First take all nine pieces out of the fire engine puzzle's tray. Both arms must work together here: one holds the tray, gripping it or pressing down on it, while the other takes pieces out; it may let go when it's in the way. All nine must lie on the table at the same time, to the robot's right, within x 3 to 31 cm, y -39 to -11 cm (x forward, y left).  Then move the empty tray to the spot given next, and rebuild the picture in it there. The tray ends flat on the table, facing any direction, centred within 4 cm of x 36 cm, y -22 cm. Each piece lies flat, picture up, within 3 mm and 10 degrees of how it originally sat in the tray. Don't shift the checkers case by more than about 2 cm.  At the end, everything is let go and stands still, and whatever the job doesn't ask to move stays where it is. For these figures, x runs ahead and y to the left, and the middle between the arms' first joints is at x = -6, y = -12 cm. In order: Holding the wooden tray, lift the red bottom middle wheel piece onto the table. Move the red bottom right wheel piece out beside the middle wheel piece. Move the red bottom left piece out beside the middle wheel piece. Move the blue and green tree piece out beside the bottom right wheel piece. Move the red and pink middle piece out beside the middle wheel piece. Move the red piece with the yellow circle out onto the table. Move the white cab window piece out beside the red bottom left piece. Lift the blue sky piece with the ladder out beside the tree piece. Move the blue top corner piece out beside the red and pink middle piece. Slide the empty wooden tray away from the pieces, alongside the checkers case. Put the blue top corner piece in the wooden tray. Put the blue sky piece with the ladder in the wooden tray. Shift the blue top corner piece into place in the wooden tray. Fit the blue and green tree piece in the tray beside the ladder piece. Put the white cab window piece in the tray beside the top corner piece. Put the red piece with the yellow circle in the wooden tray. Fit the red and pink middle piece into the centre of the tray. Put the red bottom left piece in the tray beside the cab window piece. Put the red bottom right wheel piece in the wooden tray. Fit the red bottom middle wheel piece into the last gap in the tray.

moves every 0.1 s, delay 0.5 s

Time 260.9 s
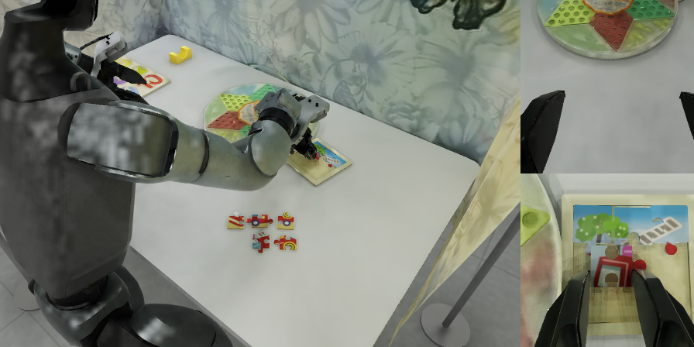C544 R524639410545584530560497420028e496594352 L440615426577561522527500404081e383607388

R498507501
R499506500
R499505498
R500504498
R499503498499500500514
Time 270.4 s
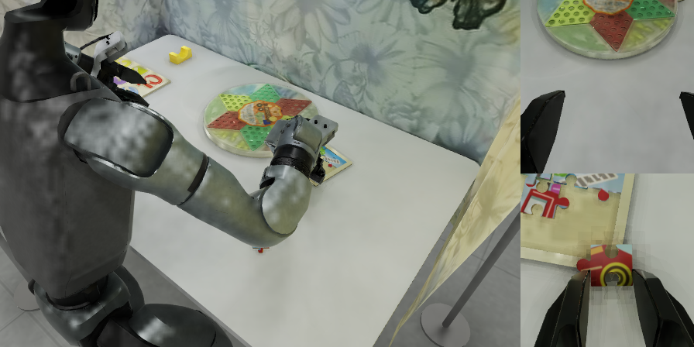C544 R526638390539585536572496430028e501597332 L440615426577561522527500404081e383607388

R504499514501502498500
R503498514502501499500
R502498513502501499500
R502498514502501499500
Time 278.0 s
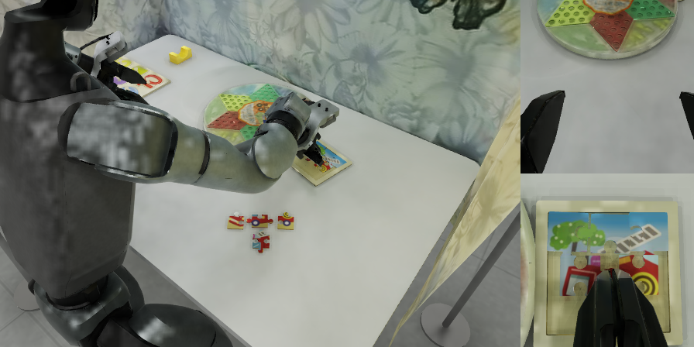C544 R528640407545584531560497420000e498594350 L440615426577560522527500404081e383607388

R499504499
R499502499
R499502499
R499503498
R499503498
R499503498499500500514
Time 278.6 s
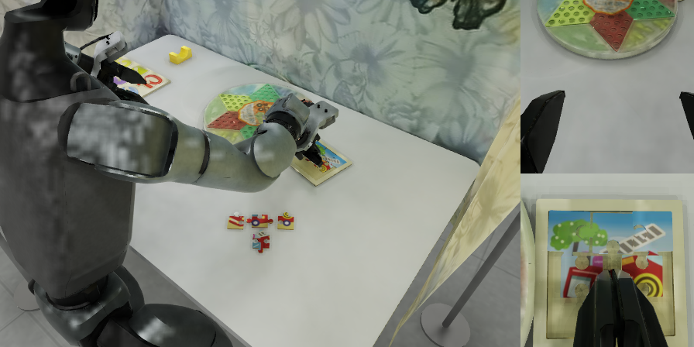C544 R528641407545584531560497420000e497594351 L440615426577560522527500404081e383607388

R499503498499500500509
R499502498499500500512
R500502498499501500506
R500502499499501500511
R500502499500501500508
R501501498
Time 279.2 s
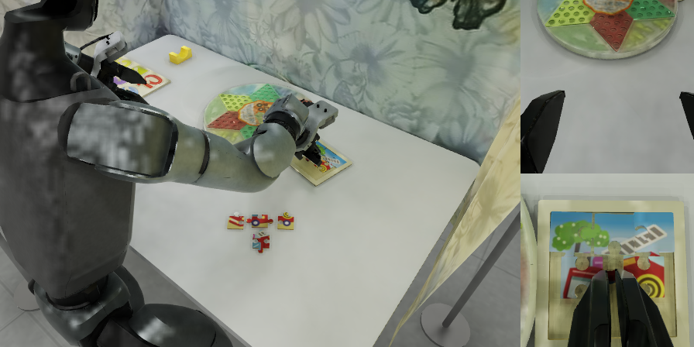C544 R528641408545584531560497420010e497594351 L440615426577560522527500404081e383607388

hold
hold
R500502498
R500502498
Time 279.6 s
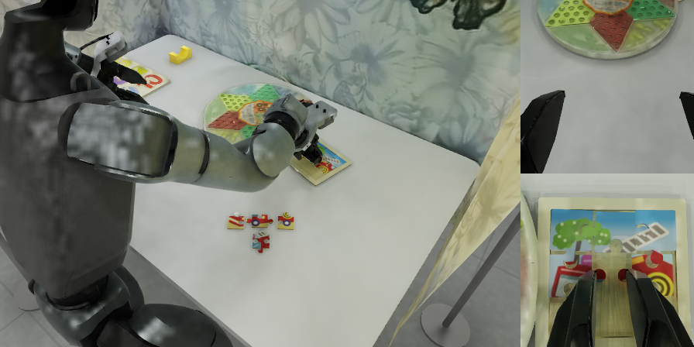C544 R528641408545584530560497420022e497594351 L440615426577560522527500404081e383607388

R500501498
R500501498
hold
R500501499
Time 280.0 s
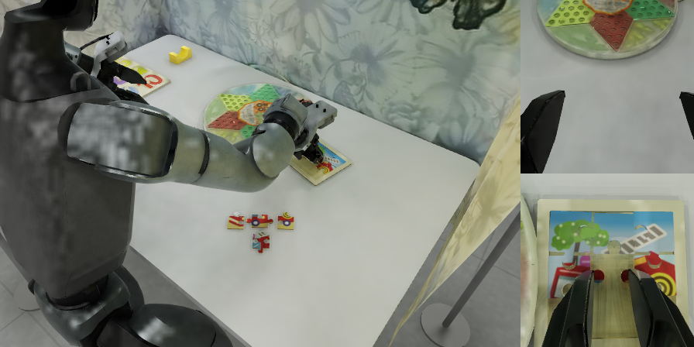C544 R528641408545584531560497420022e497594351 L440615426577560522527500404081e383607388

hold
R500501498
R500501499
R500501499500500501492
R500501499499500501492
R500501499499500501495
R500501498
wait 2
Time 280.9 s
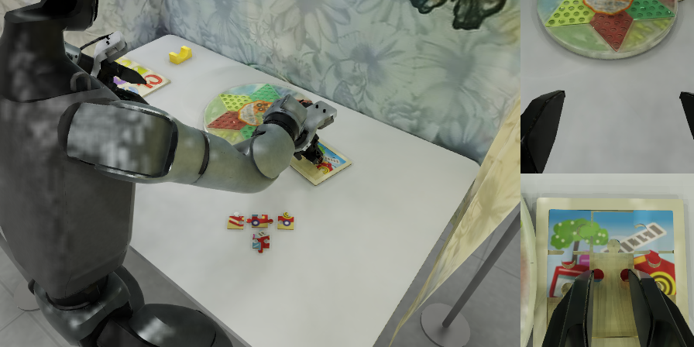C544 R528641408546584531560497420019e497594351 L440615426577560522527500404081e383607388

R500497499
R500494499
R499489498
R497486497
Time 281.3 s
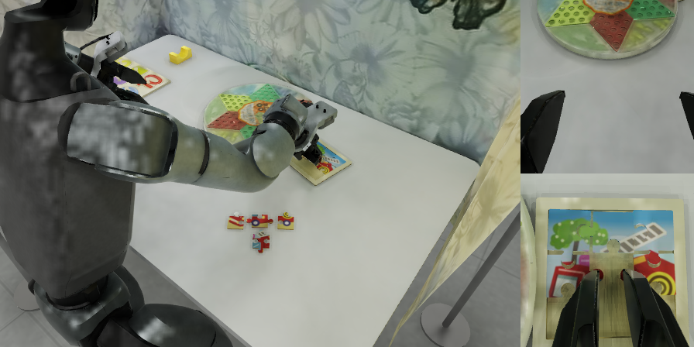C544 R528641408545584531560497420015e497594351 L440615426577560522527500404081e383607388

R493485492501500501528
R490486486501500501528
R485490478501493501516
R482494472502486501500
R486496481502488501500
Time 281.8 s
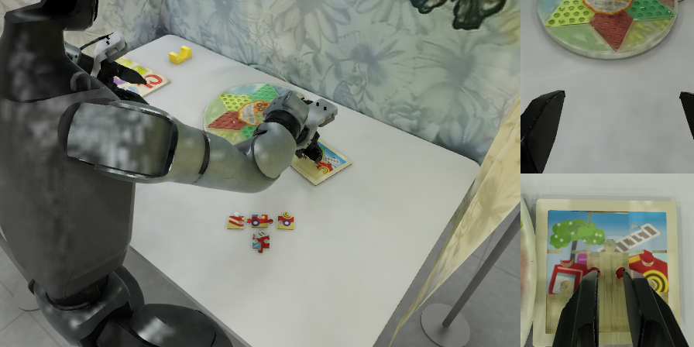C544 R527638406546584530560496420021e498595348 L440615426577560522527500404081e383607388

R483496483502486501500
R480498477502484501500
R485499479501488501500
R483497481502486501500
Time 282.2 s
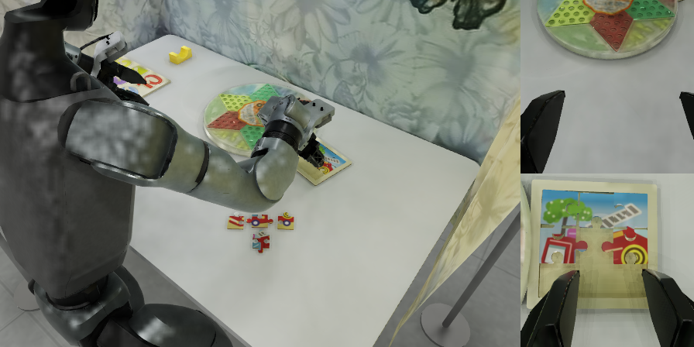C544 R524636398543584531565495424043e499598341 L440615426577560522527500404081e383607388

R481500475502484502500
R486500477501488501500
R486498480502487501500
R485499475502486500500
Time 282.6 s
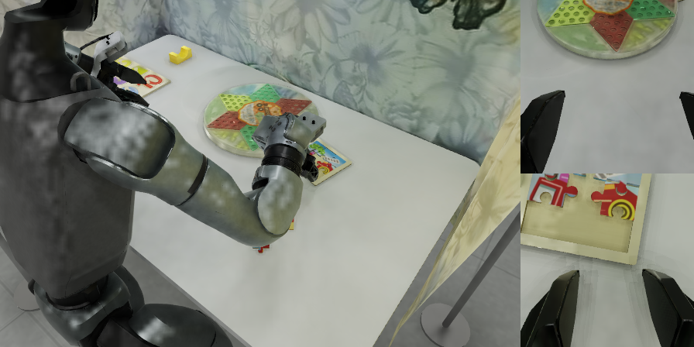C544 R519636389538584539577495436043e500599329 L440615426577560522527500404081e383607388

R490500477500489499500
R488498480502488499500
R487499474502486500500
R491499477501489499500
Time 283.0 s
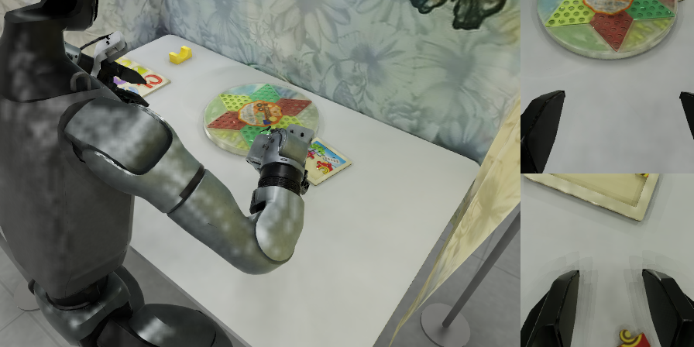C544 R513636382528584546587498450043e500597318 L440615426577560522527500404081e383607388

R490497481503488499500
R488499477502487499500
R492499478501489498500
R493496485503489498500
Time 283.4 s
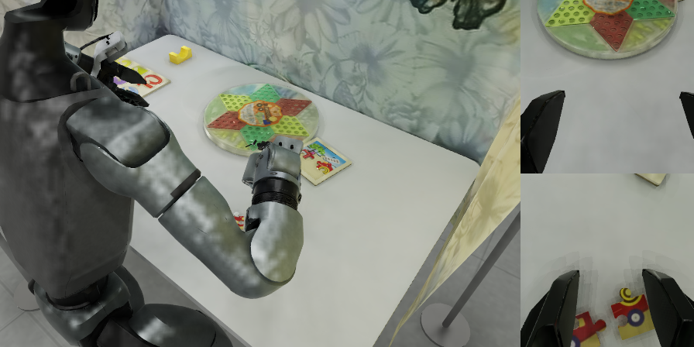C544 R507638370520585548594498465043e499593308 L440615426577560522527500404081e383607388

R493498485502490499500
R494500483501491499500
R495499487501493499500
R498499490501495498500
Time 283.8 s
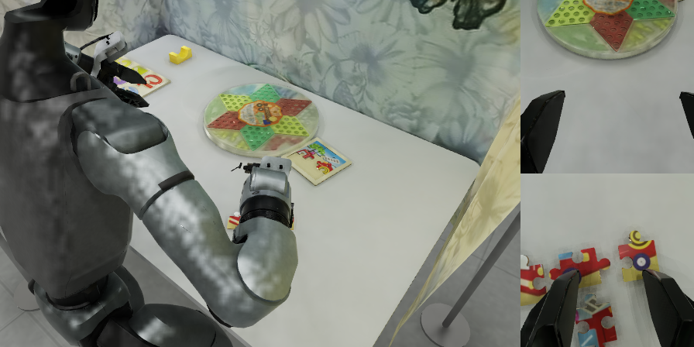C544 R503638362512585552598498480043e496586298 L440615426577560522527500404081e383607388

R499501492501497498500
R500504493
R500507492
R499509491
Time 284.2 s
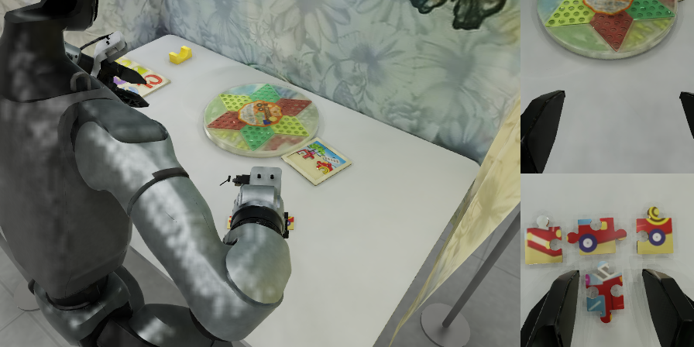C544 R500638356505584554600499491043e494580293 L440615426577560522527500404081e383607388

R498510489
R498509490
R499507492
R499505493
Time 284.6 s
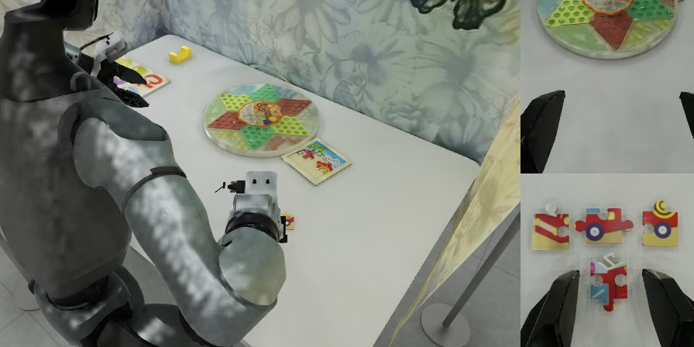C544 R499638355505583556600497495043e493578292 L440615426577560522527500404081e383607388

R499504494
R500503494
R500503494
R500503494
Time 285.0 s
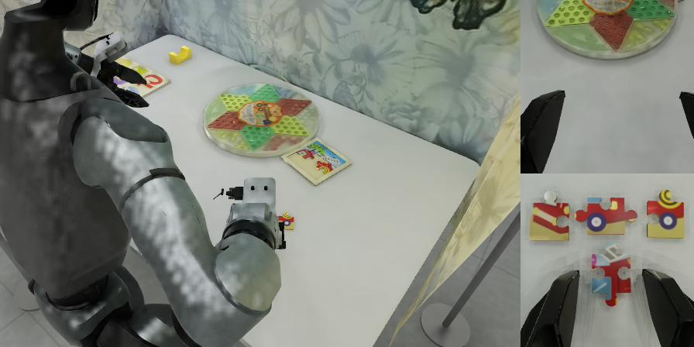C544 R498640354505583556600497495043e492579291 L440615426577560522527500404081e383607388

R500503494
R500503494
R500503495
R500503495
R500503495
R500503495
R500503495
R500503495
R501502497
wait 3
R501503499
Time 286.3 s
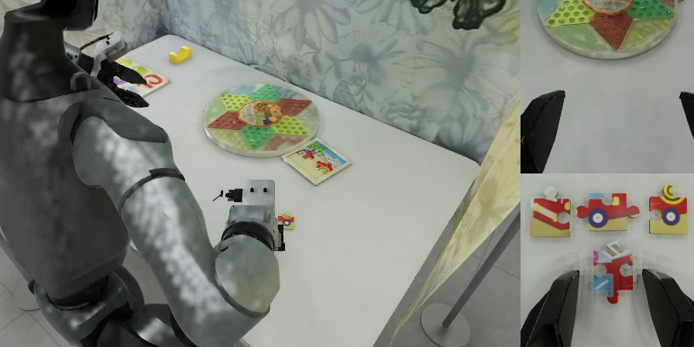C544 R498641353505583555600497495043e492579291 L440615426577560522527500404081e383607388

R501506500
R500506499
R499505498
R499504497
R499503496
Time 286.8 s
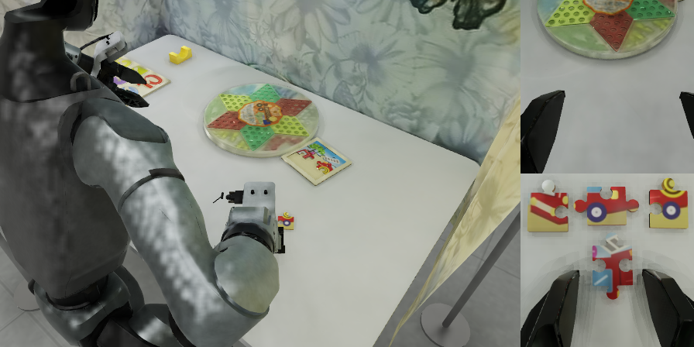C544 R498641352506584555600497494043e492579291 L440615426577560522527500404081e383607388

R499503495498500501480
R499503496498500501480
R499503496498500501490
R499503495
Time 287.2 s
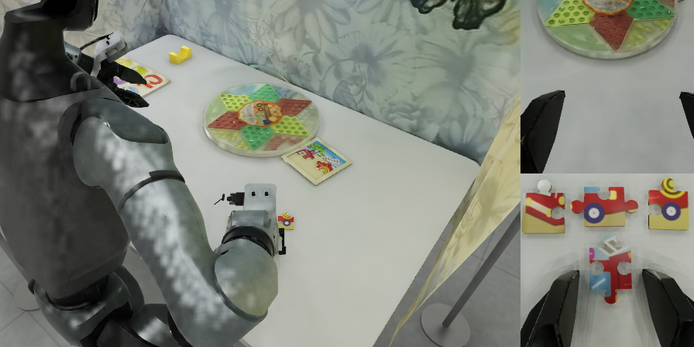C544 R499642353506582556600497494043e491580291 L440615426577560522527500404081e383607388

R499503495
R499503496
R499503496498500500506
R499503495
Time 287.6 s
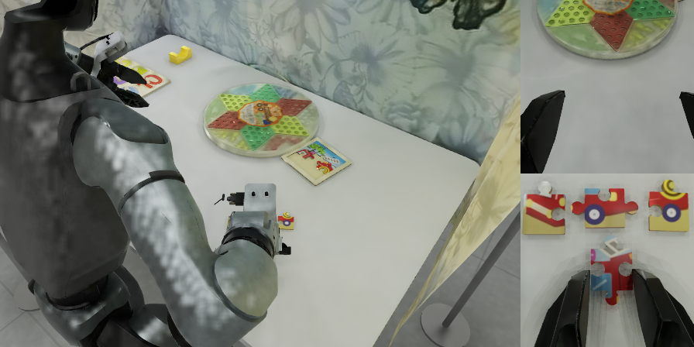C544 R499642353506582556600497494028e491580291 L440615426577560522527500404081e383607388

R499501496
R499498498
R499492498
R500488499
R503485508500505501500
R507485516500509501500
R511490525500514501500
R514496530499516502500
R509502521498513503500
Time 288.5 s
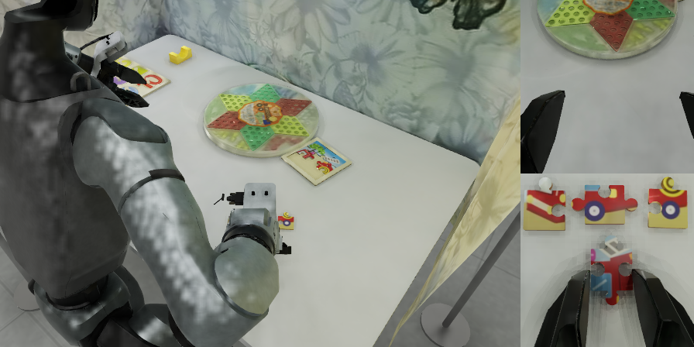C544 R499640352505584555600497495028e492580291 L440615426577560522527500404081e383607388

R509506517496513504500
R513505522497515503500
R511503522498512502500
R511505520497513502500
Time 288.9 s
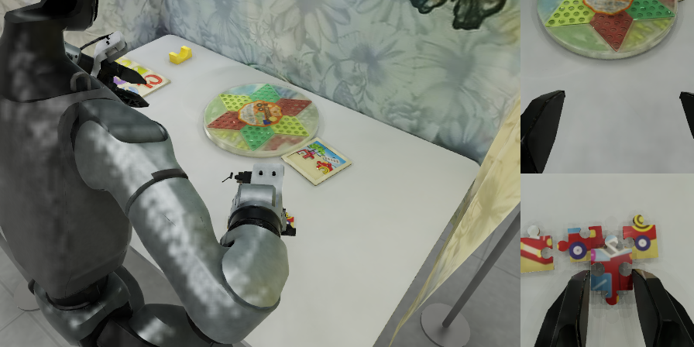C544 R504635362515581556598495481028e495583296 L440615426577560522527500404081e383607388

R514503525497515501500
R512501524498512502500
R513502522498513502500
R516502526499515501500
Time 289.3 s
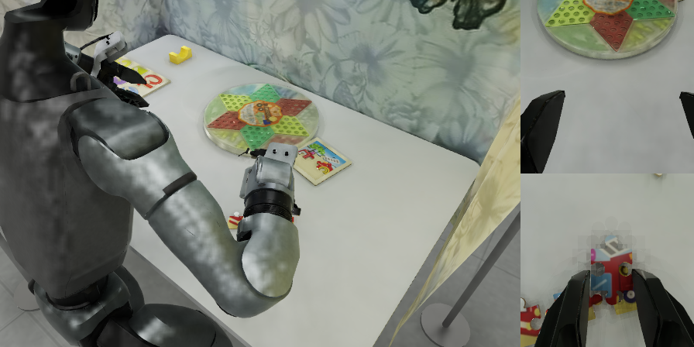C544 R508636372522582552594498465028e498592306 L440615426577560522527500404081e383607388

R513500525500512501500
R515500525499513500500
R517499530499515500500
R514498527500512501500
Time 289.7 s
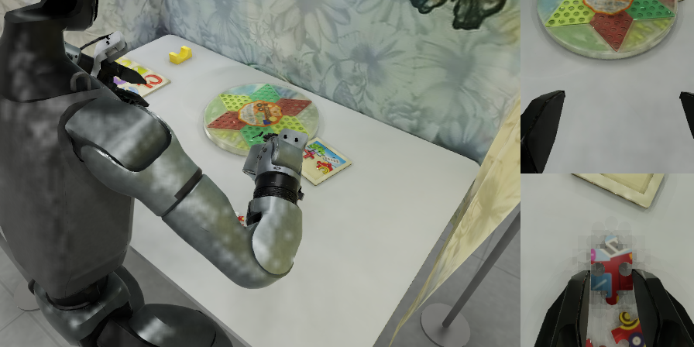C544 R513637380530584546587497450028e499598318 L440615426577560522527500404081e383607388

R515500522499512500500
R516498521500511499500
R514497524501510499500
R513497519500509498500
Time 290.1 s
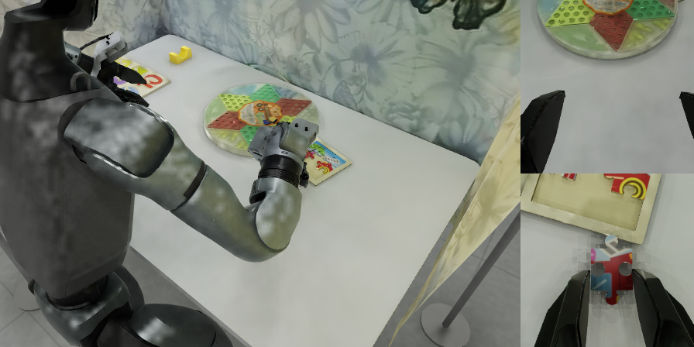C544 R518637393536584540576498435028e499600330 L440615426577560522527500404081e383607388

R508497513500506498500
R507498511501504498500
R507498511501502498500
R506497513502502498500
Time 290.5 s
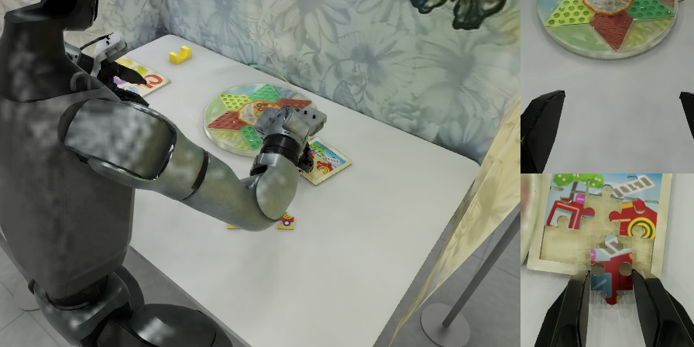C544 R522638399540585535568498427028e498599339 L440615426577560522527500404081e383607388

R505497513
R504497513502501499500
R504497513501501498500
R504497512
